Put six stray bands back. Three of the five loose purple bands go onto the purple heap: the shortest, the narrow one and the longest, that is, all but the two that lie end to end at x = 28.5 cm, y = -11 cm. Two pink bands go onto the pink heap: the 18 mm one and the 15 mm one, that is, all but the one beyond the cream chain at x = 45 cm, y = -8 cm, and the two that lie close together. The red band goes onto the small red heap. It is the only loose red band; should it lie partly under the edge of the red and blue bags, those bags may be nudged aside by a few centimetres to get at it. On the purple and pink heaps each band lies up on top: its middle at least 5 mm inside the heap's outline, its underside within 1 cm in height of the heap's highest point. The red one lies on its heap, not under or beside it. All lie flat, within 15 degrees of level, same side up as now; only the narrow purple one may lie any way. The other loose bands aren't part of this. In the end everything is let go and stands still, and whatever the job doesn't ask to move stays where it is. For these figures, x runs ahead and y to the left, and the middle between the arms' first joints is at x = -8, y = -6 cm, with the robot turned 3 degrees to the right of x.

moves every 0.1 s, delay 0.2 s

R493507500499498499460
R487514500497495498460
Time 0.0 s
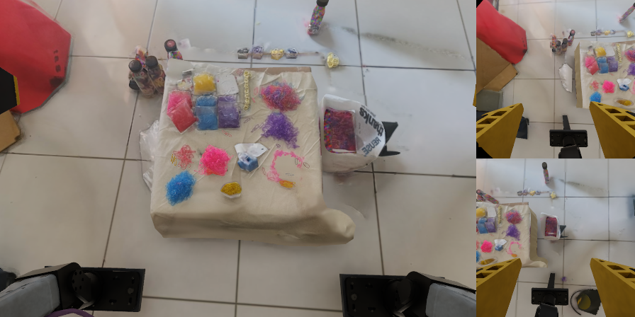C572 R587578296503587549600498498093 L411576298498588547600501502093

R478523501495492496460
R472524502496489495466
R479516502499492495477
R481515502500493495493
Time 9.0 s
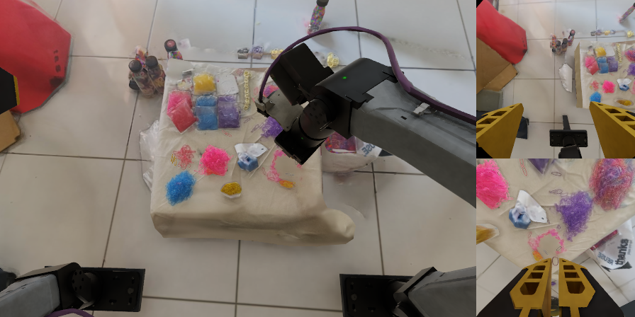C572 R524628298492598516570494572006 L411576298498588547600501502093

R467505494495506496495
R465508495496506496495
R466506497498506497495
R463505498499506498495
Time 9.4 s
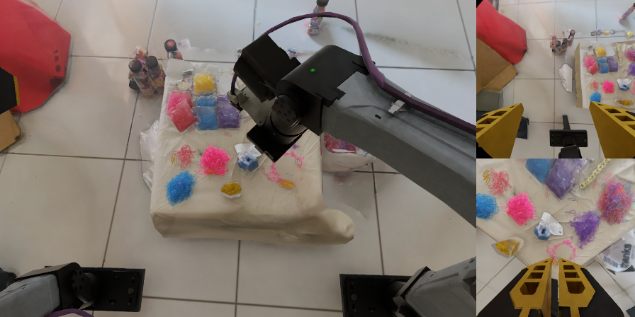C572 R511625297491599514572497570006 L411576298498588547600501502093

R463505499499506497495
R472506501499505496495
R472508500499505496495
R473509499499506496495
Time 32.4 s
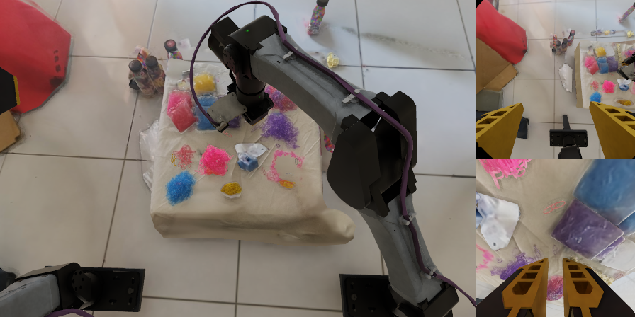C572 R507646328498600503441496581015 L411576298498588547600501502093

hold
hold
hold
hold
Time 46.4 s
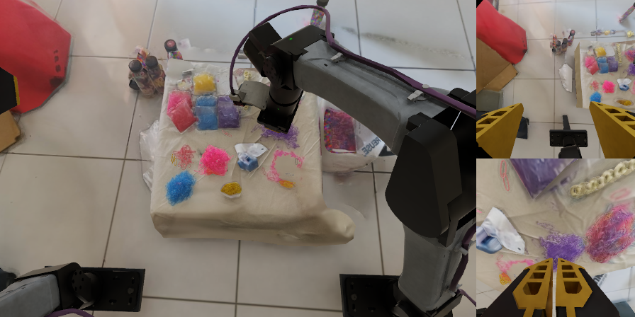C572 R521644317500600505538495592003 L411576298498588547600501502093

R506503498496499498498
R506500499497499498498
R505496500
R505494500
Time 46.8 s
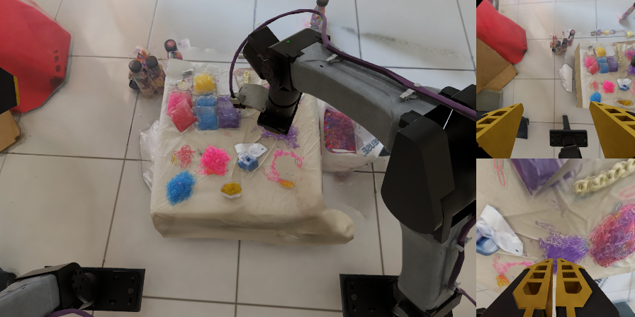C572 R521646317501600503538497593003 L411576298498588547600501502093

R505494500
R505494500
R505495500
R504497500
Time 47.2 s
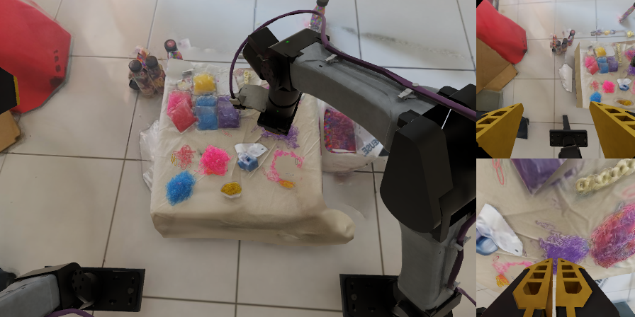C572 R522646317501600503537497593003 L411576298498588547600501502093

R503498499
hold
hold
hold
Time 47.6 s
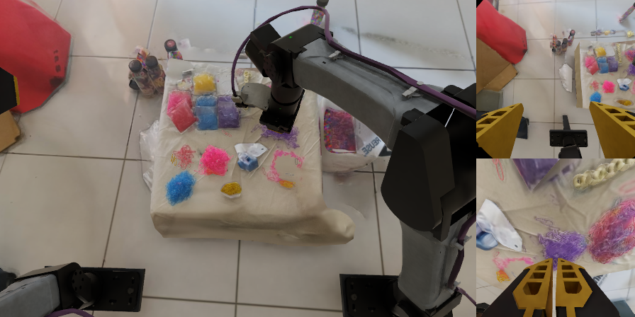C572 R523644317502600502537498593003 L411576298498588547600501502093

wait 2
R499500501500500500514
R499500501500501500514
R499492502502501501510
R498483502504500503500
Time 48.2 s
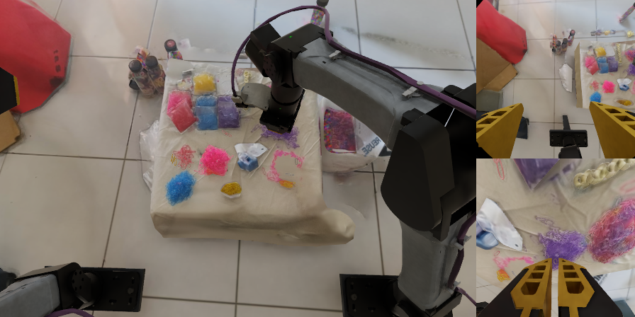C572 R523644317502600502537498593015 L411576298498588547600501502093

R495478493505497503500
R491473485505494503500
R488475476506492504500
R483480470507490505500
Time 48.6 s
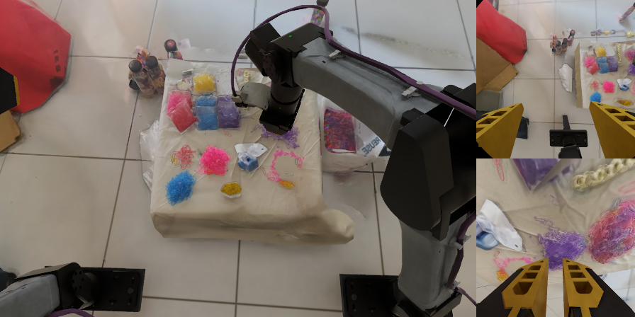C572 R523644316502600502536498593015 L411576298498588547600501502093

R484485477506491504500
R483494487507492505500
R485500494508493506500
R488502493508493506500
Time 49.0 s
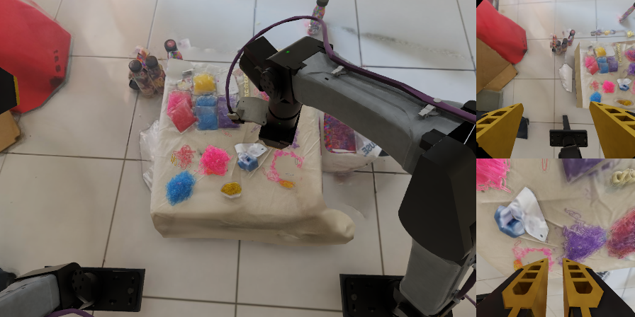C572 R521642308502600502528498596015 L411576298498588547600501502093

R487496496508494506500
R486493502508496506500
R487492504507497506500
R490495503506498504500
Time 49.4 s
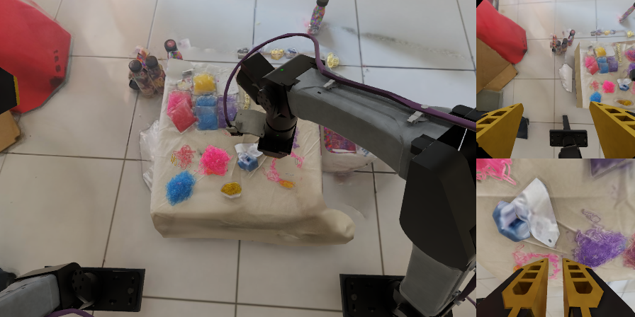C572 R520646305502600502524498597015 L411576298498588547600501502093

R492495501505498504500
R493498500504498503500
R493501499503498502500
R494503499502498502500
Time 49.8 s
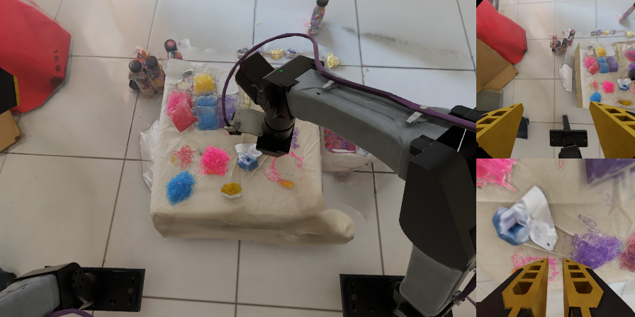C572 R520647305501600503524497597015 L411576298498588547600501502093

R494503499502498502500
R494502499502498502500
R494503499502498502500
R494503499502499502500
R494502499502499502500
R494502499502499502500
R494502499
R495500499
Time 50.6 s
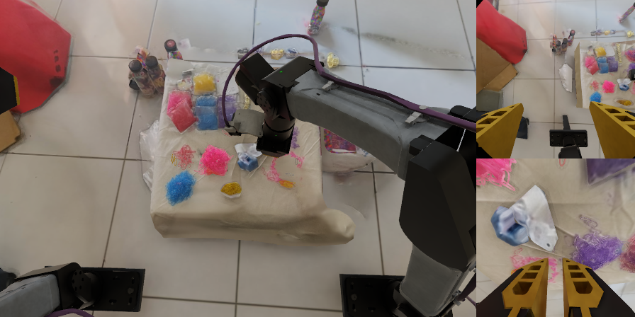C572 R520647305501600503523497597015 L411576298498588547600501502093

R496499500
R498498501
R499497500
R500497500
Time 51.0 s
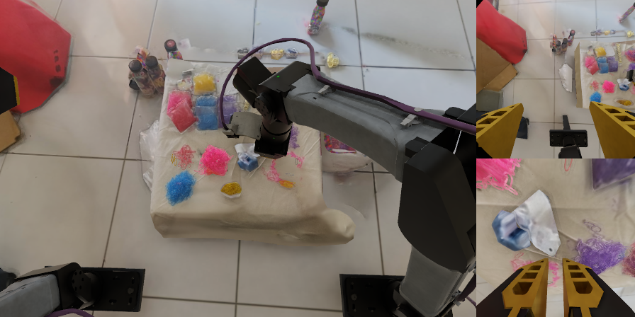C572 R518648305500600504522496597015 L411576298498588547600501502093

R500497499
R500497500
R500497500
R500497500
R499497500
R499497500
R501498500
R503499500
R503499500
R502498501
R501498503
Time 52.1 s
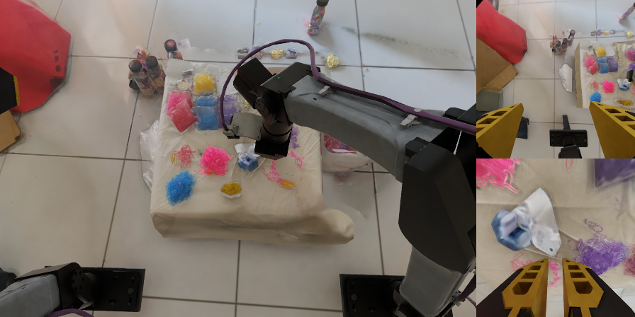C572 R519649304500600503522497597015 L411576298498588547600501502093

R501497503
R501498503
R501499502
hold
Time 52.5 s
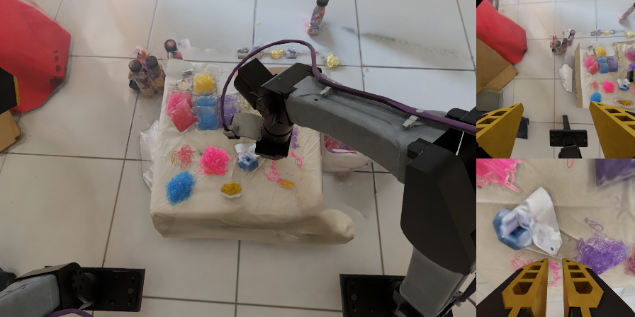C572 R519648304499600504522496597015 L411576298498588547600501502093

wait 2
R502503500499499499500
R504506500498499498500
R504506500
R504506500
R503506500
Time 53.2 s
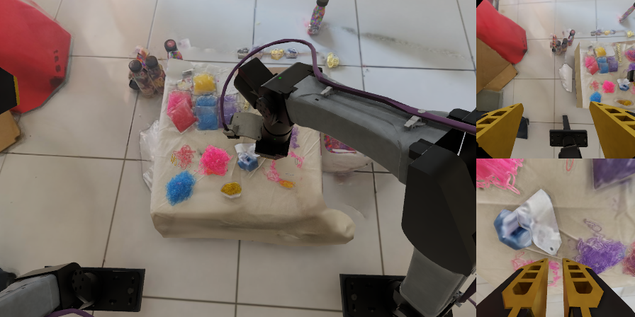C572 R519648305499600504522496597015 L411576298498588547600501502093

R503506499
R503506499
R503506499
R502505499
R502505499
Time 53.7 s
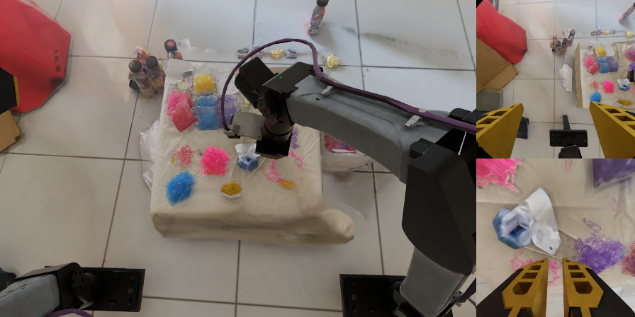C572 R519648305499600504522496598015 L411576298498588547600501502093

R502505499
R501505499
R501503499
hold
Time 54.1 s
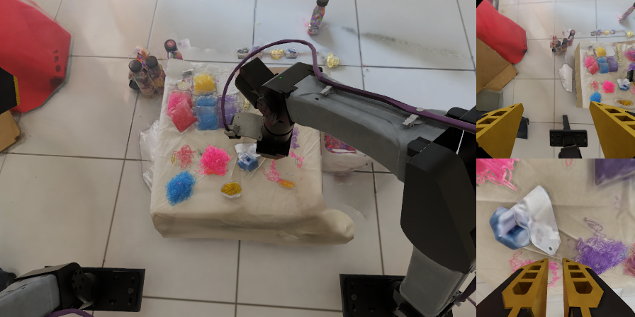C572 R519649305500600503521497598015 L411576298498588547600501502093

R500498500
R500498500
hold
hold
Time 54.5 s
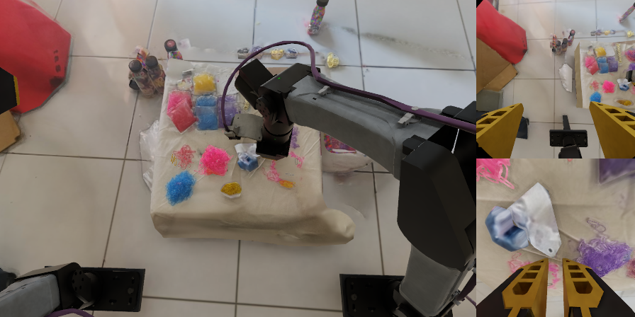C572 R519650305500600503521497598015 L411576298498588547600501502093

hold
hold
hold
R501503499
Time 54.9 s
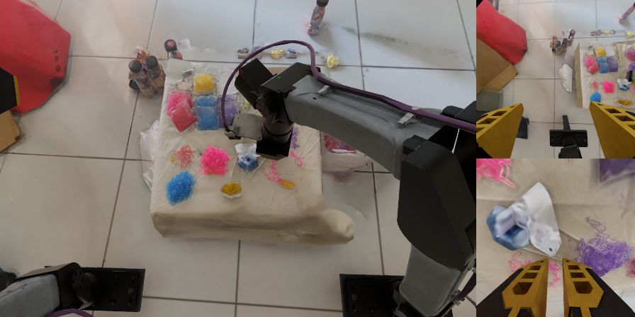C572 R520650304501600503521497598015 L411576298498588547600501502093

R501507498499500499500
R502509497498500498500
R502511496498500498500
R502509497
R501506498
R501506498
R501506498
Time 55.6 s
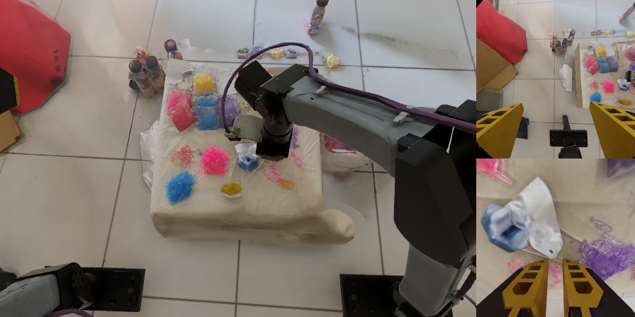C572 R520651304501600501521498598015 L411576298498588547600501502093

R501507498
R501507498
R501507498
R502507498
R502507498499501499485
R502507499499501499485
R501503497
R500498498500500500500
R502498498
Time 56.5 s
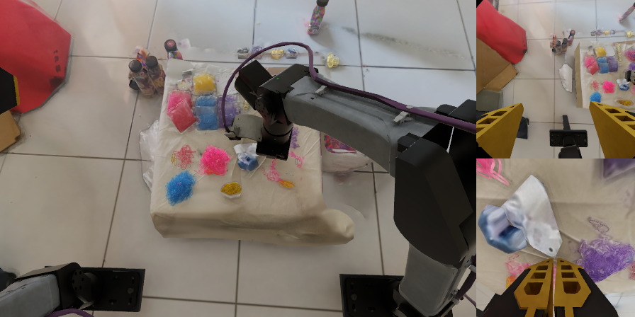C572 R520651305502600502522497598001 L411576298498588547600501502093

R505497498
R508496498500501501500
R509494496
R509494496
R509492496501500501500
R510489497
R510489497
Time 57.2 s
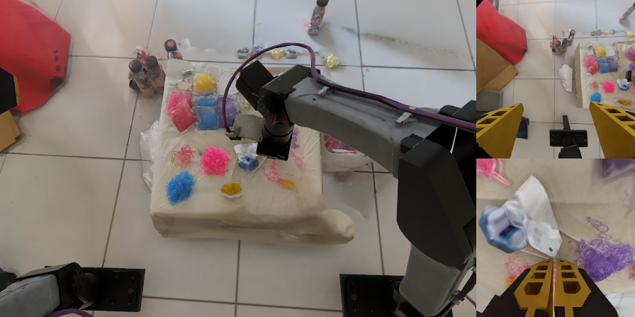C572 R520651305500600503522497598001 L411576298498588547600501502093

R509489497
R509489498
R509489498
R508489498
R508489498
R507489498
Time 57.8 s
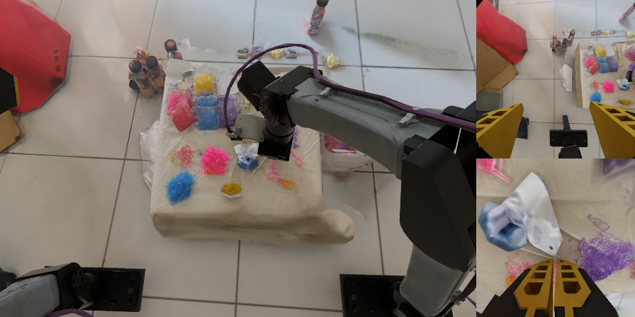C572 R521651304500600503522497598001 L411576298498588547600501502093

R503489499
R500490500
R497490502503499502500
R495490504504500502500
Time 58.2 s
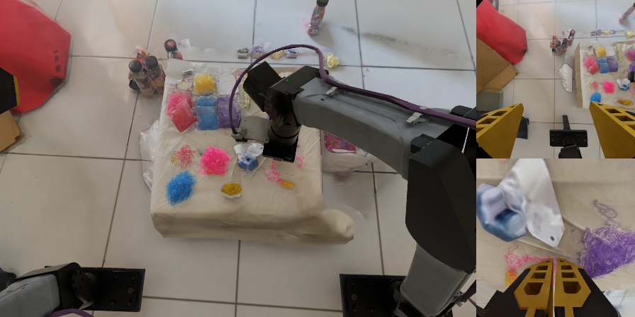C572 R523651303501600500522499598001 L411576298498588547600501502093

R496493504503500502500
R496497503
R498500503
R497501503
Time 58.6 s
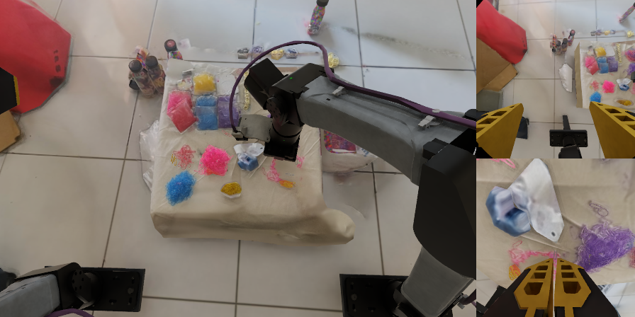C572 R523648303500600503522498598001 L411576298498588547600501502093

R498501503
R498501503
R498501503
R498501503
R498501503
R498500503
R498500503
R498501503
R498501502
R499500502
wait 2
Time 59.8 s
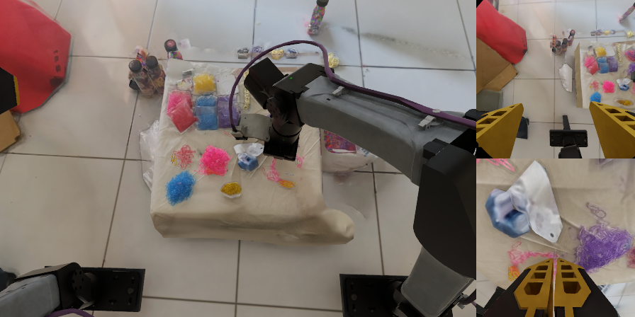C572 R523648304499600503522497598001 L411576298498588547600501502093

hold
R498494502502500501500
R497488503503500502500
R499483506503506502500
R501477509502512502500
R504472513501519502500
R510471513499523500500
R517479514496527499500
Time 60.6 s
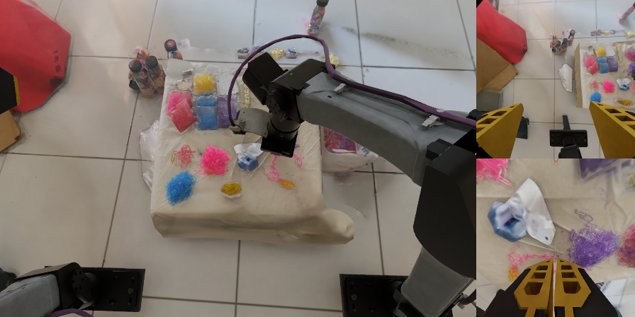C572 R520644307497600508529493595001 L411576298498588547600501502093

R520489512494527498500
R517500504493520497500
R516514499491518496500
R514521497490517496500
